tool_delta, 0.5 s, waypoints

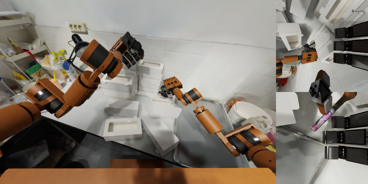R 283 637 609, 18 94 -30, -78 -5 -63, 12, tips -134 -59 125, -125 -84 110, -87 -99 113, -68 -126 102. L 8 253 552, 77 63 -6, -50 66 57, 46, tips -133 60 128, -139 112 128, -116 140 126, -90 162 115. Base. Head 0 45. Camera 708, 0 70 72, 100 0 0

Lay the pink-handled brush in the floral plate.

R574520414498495500499t500500500i500500501m500500500r500500500 L500503500500500498499t500500500i500500500m500500500r500500500 B500500500 E500500
